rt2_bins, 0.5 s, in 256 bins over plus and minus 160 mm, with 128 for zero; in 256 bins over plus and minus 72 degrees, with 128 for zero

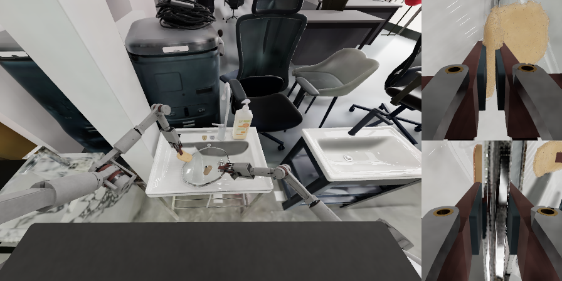R 498 -67 33, 37 70 -60, 32 52 80, 14. L 619 187 19, -19 -24 -95, -46 -84 30, 6. Base. Head 0 52. Camera 115 -1 778, 62 -1 -78, 0 -100 0

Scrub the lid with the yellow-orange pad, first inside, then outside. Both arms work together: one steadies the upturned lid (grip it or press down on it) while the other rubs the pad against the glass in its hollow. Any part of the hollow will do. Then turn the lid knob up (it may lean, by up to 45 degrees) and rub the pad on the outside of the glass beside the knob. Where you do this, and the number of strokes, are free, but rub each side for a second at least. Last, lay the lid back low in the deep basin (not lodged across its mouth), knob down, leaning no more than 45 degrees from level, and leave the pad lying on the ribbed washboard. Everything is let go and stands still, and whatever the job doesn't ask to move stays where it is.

0 130 132 121 129 128 127 255 127 114 114 128 128 128 255 128 128 128 128 128
